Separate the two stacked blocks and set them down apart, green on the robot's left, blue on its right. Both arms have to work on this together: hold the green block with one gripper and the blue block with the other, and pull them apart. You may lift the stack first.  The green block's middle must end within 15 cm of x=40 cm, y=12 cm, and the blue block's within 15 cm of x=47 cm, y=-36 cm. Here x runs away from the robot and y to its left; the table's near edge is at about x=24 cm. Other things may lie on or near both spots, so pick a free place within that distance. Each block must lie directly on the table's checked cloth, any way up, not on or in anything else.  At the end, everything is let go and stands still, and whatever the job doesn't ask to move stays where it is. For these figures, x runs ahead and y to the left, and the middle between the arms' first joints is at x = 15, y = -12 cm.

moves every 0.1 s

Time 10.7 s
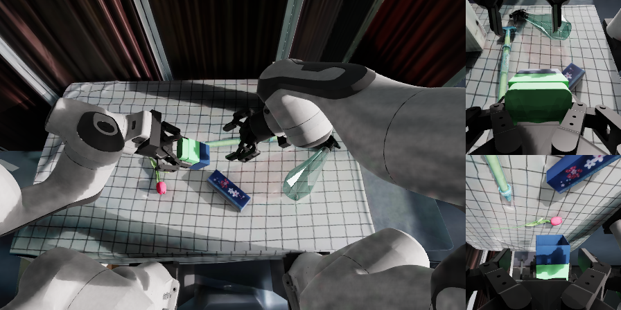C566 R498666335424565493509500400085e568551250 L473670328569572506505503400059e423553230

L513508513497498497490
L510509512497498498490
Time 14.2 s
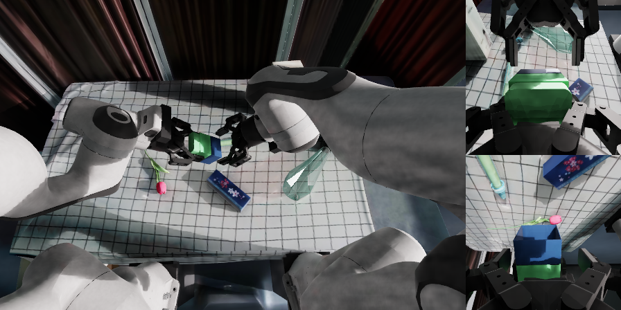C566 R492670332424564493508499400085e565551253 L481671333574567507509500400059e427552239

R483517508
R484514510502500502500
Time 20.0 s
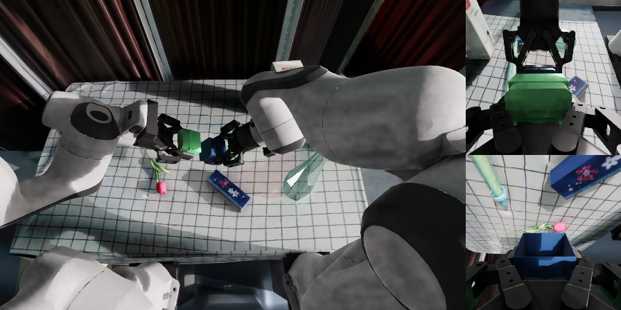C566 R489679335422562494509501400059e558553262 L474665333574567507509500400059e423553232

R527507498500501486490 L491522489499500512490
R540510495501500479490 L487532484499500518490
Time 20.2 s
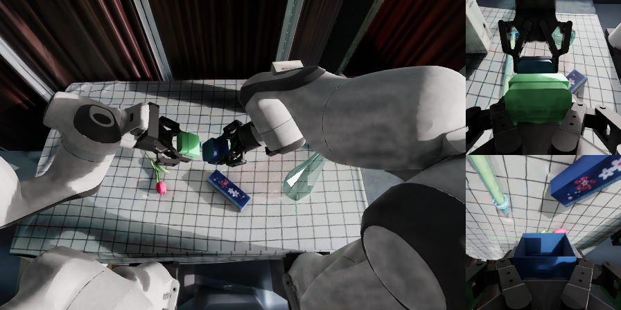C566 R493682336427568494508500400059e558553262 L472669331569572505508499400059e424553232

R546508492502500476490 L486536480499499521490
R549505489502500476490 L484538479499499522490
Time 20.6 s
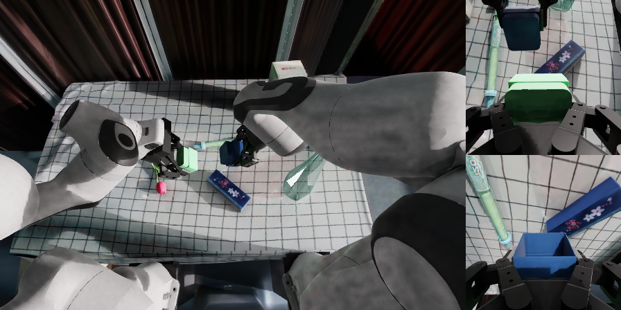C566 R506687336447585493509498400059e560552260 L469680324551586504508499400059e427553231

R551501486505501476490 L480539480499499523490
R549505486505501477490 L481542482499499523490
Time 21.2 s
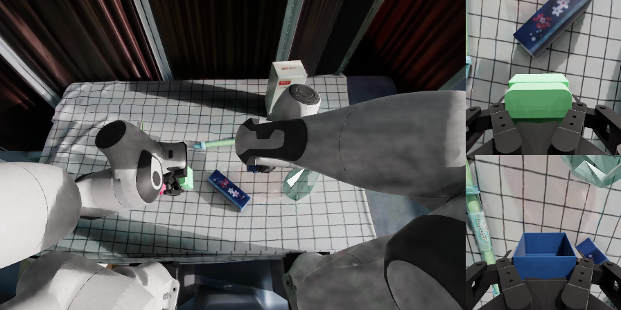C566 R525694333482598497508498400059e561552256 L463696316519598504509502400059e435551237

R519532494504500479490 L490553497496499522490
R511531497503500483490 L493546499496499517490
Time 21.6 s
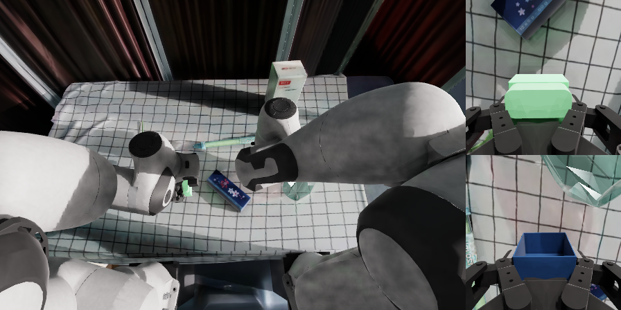C566 R529702331499600498507498400059e557553262 L461706314503600502509502400059e443552250

R502519504503499497490 L499527506497499503490
R501515505502499498490 L501524506
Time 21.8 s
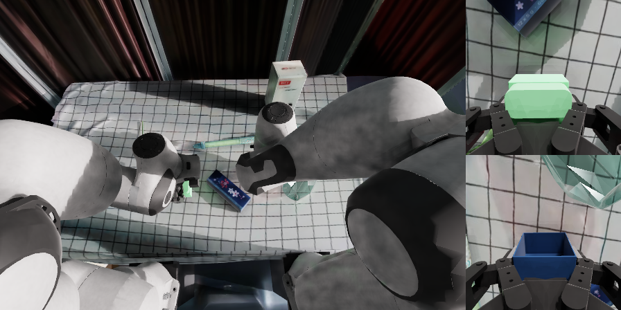C566 R529706330501600498508498400059e556554266 L460709314501600501509501400059e444553255

R500511505503499498490 L502522506
R500510506503500498490 L502520505
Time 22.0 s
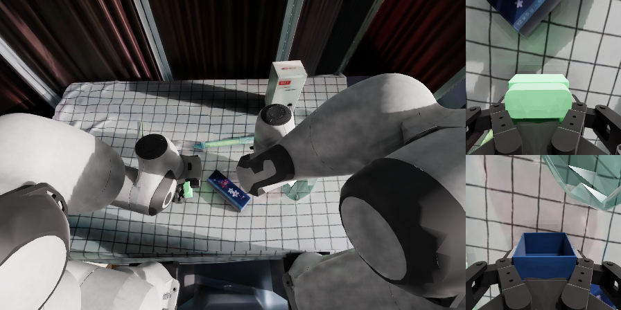C566 R530708330502600498508498400059e555555268 L460711314500600501509501400059e444553257

R499508505503500499490 L501519505
R500508505 L500519505
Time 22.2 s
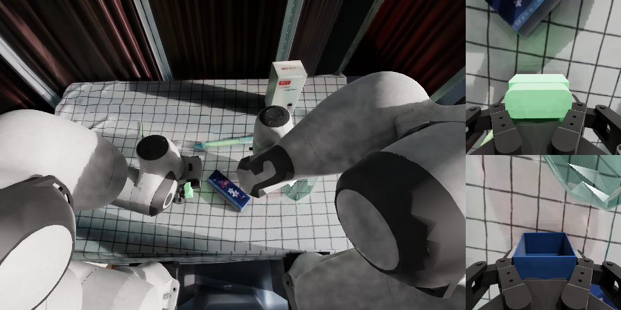C566 R529709330502600498507498400059e555555270 L460712314500600501508501400059e445554259

R500508505 L500520505
R500506506 L500518505
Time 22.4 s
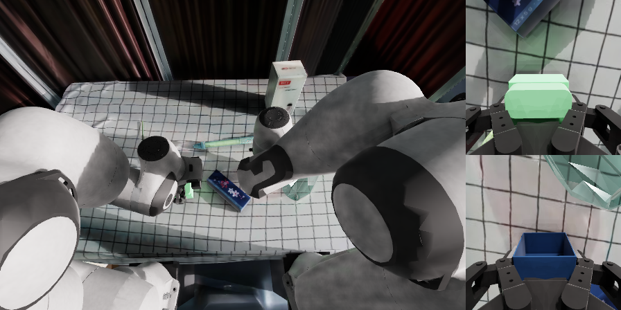C566 R529710330502600498507498400059e554556271 L461713314500600501508501400059e445554261

R500503506 L499515505
R500501506 L499513506
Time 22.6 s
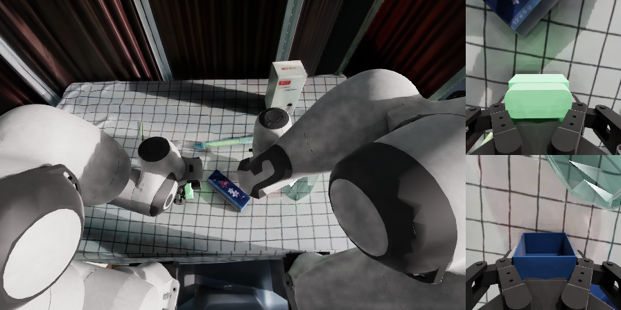C566 R529711330502600498507498400059e554556272 L460714314500600501508501400059e445555262

R500499506503499499490 L500511506
R501499506503499499490 L500511506
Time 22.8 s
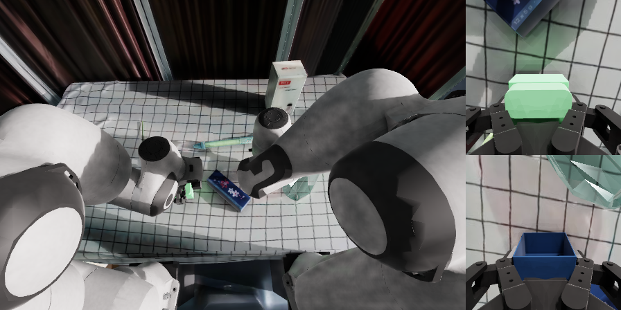C566 R529711331502600499508498400059e554556272 L461714315500600501509501400059e445555263

R501499505 L499511505
R501499504 L499511504
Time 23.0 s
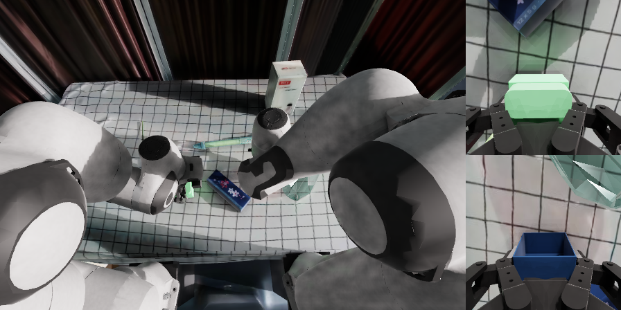C566 R529711331503600500508500400059e554556273 L460715316500600501509501400059e445555264

R502500502 L499509502
L500507500
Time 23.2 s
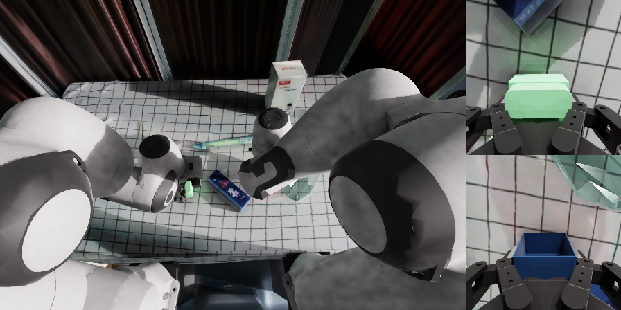C566 R530711332503600501508500400059e554556273 L460716316500600500510500400059e446556267

L502503499
L502499499
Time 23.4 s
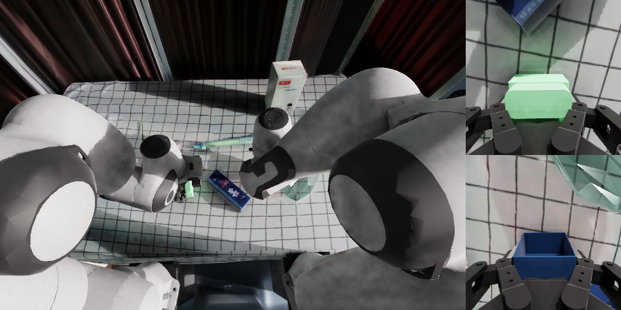C566 R530711332503600501508501400059e554556273 L460717316500600500510500400059e446557268

R499500498 L502498498
R498500498 L501498498
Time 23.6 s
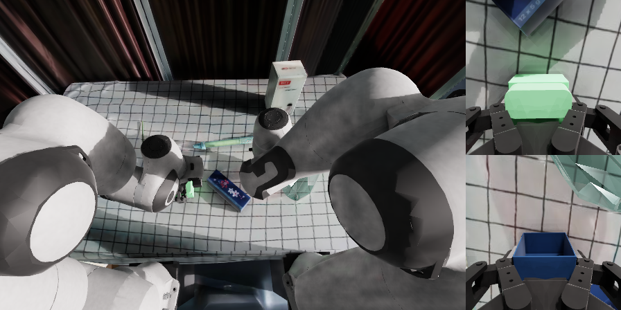C566 R530711332503600501508500400059e554556273 L460717316500600500509500400059e446557268

R499500499 L500498499
R499500499 L499498499
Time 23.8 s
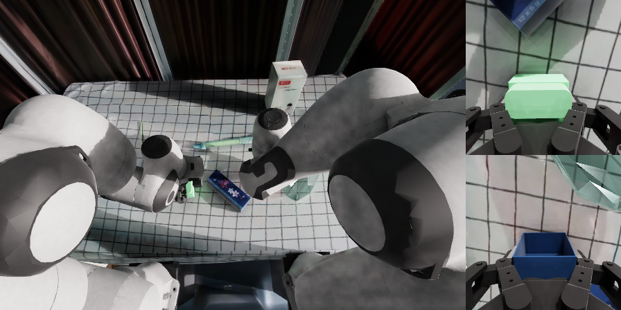C566 R529711332503600501508501400059e554556273 L461717316500600500509499400059e446557268

L499498499
L499498499
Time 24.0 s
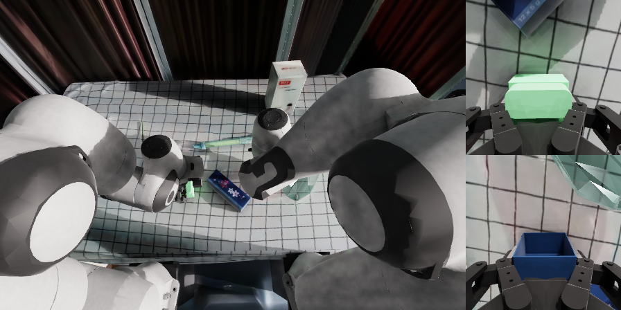C566 R529711332503600501508501400059e554556273 L460717316500600500509499400059e446557268

L500498499
L500498499
L500498499
R500499499500500500525 L500498499500500500526
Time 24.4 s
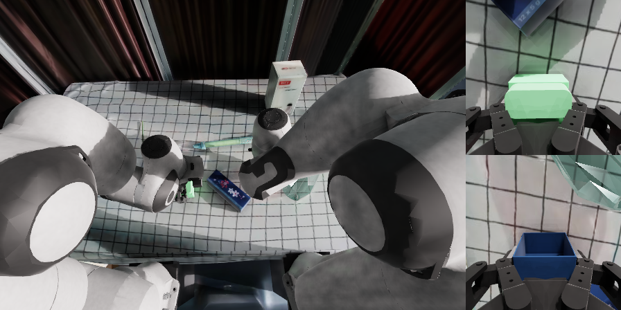C566 R529711332503600501508501400059e554556273 L460717316500600500509499400059e446557268

R500499499500500500525 L500497499500500500526
R500492499500500500525 L499490499500500500526
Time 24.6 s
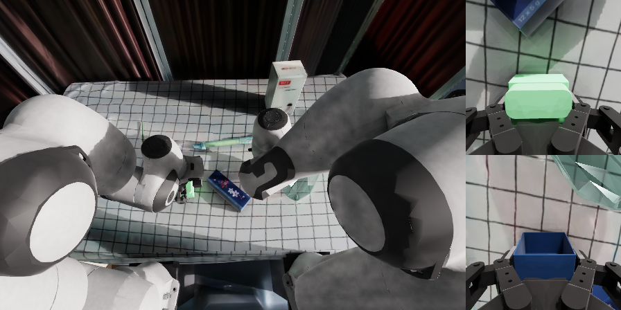C566 R529711332503600501508501400070e554556273 L461717316500600499509499400072e446557268

R500485499500500500521 L499483499500500500520
R500465499500500500507 L499464499500500500507
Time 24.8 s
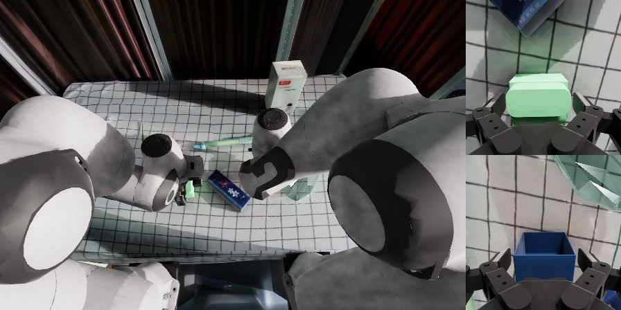C566 R529711332503600501508501400084e554556272 L461716316500600499509499400085e445556265

R500445499 L499447499
R500430498 L499436499
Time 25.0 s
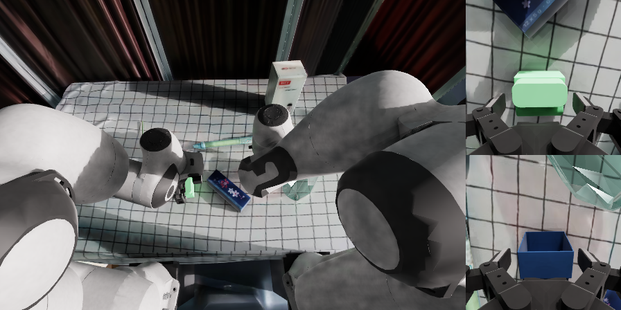C566 R530706333504600500507500400084e556554267 L461709316499600498510498401085e444553257

R499422498 L499430498
R498439495 L499449496502502498500
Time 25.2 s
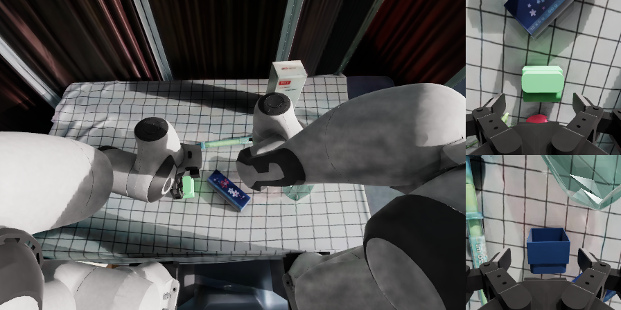C566 R530696334504600501506501400084e559552258 L460699318498600498511499401085e442552244

R498460493 L500470494502502498500
R499480491 L502490492501502497500
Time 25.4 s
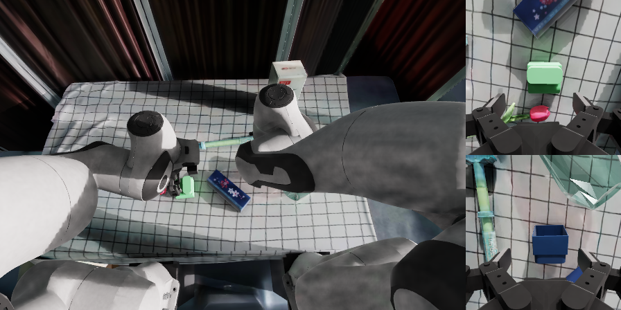C566 R530690334504600503506503400084e561551251 L459693318498600501511501401085e440551235

R499493490497498502500 L503502491499502497500
R500497490497498502500 L504506492498502497500
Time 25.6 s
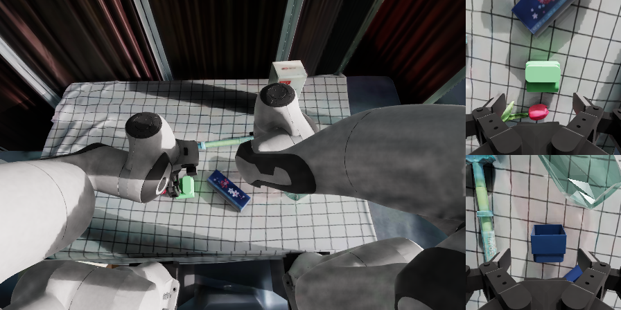C566 R530690333503600502507502400084e562551250 L459693317498600501511501401085e440551234

R499496492 L504505494499502497500
R499495496 L504503497
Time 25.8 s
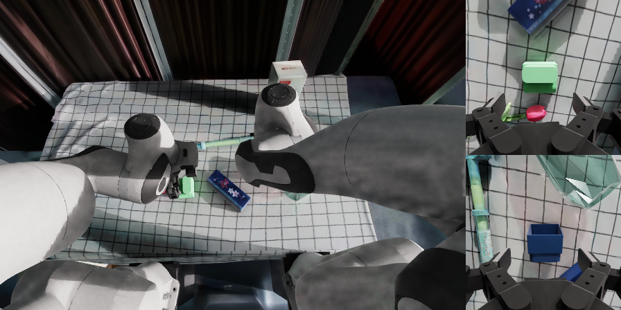C566 R530690332502600500508500400084e562551250 L459694316499600500510500401085e440551234

R500494498 L504502499
R501495499 L504501501
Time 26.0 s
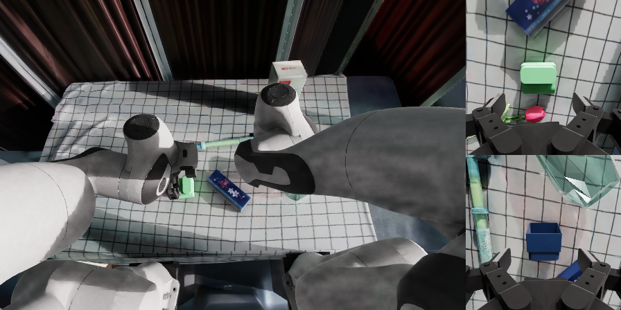C566 R529689332502600500508500400084e562551249 L460694316500600500509500400085e440551234

R502496500 L503501501
R502498500 L502501501
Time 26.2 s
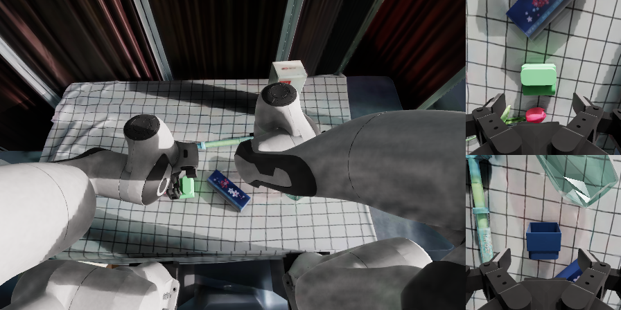C566 R529688332502600501508501400084e562551248 L460694316500600500509500400085e440551234

hold
R502501501
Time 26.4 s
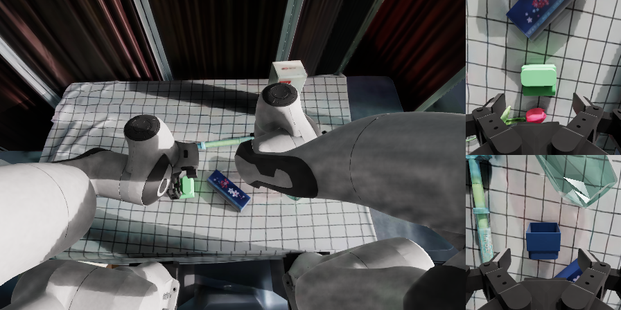C566 R529688331502600501508501400084e562551247 L460694316500600500509500400085e440551234

R501502501
hold
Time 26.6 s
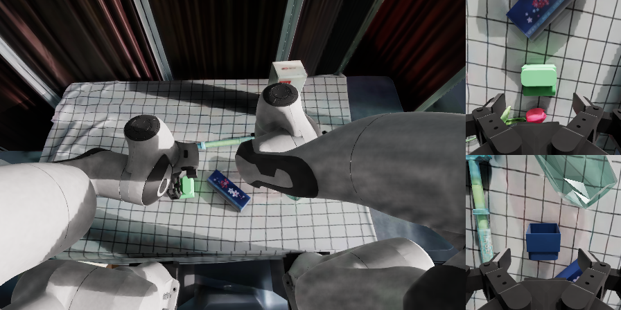C566 R530688332502600501508501400084e562551247 L460694316500600500509500400085e440551234

hold
hold
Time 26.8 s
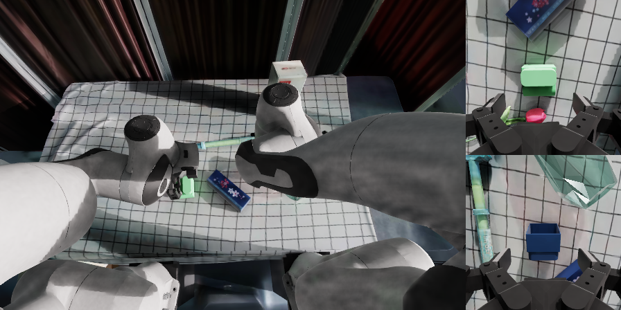C566 R530688332502600501508501400084e562551247 L460694316500600500509500400085e440551234

hold
hold
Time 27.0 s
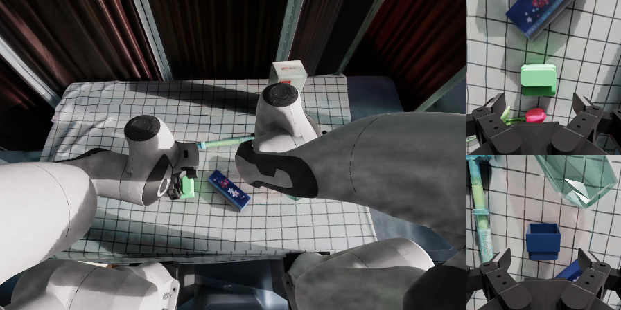C566 R530688331502600501508501400084e562551247 L460694316500600500509500400085e440551234

hold
hold
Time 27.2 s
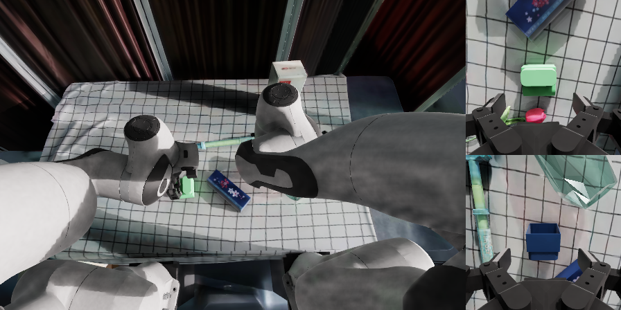C566 R530688331502600501508501400084e562551247 L460694316500600500509500400085e440551234

hold
hold
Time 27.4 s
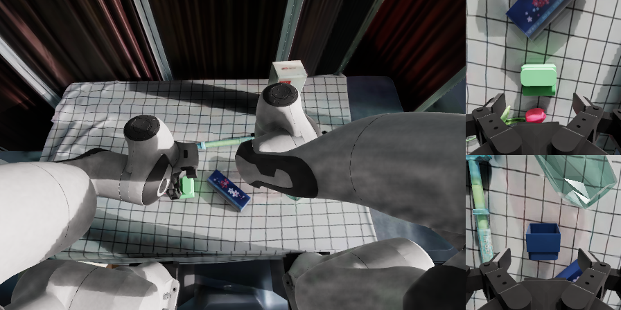C566 R530688331502600501508501400084e562551247 L460694316500600500509500400085e440551234

hold
hold
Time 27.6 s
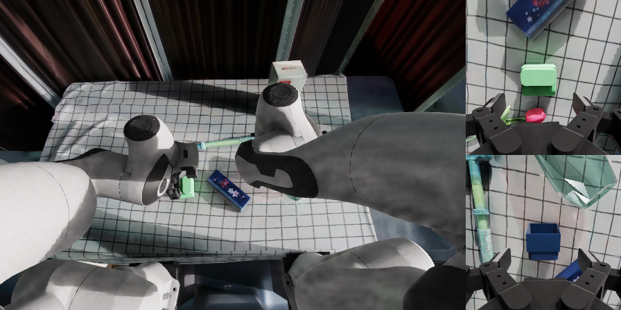C566 R530688331502600501508501400084e562551247 L460694316500600500509500400085e440551234

hold
hold
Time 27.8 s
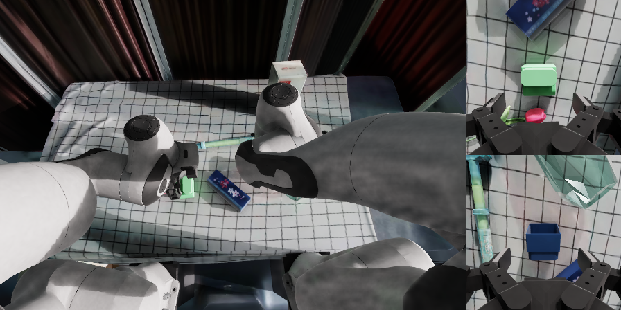C566 R530688331502600501508501400084e562551247 L460694316500600500509500400085e440551234

done
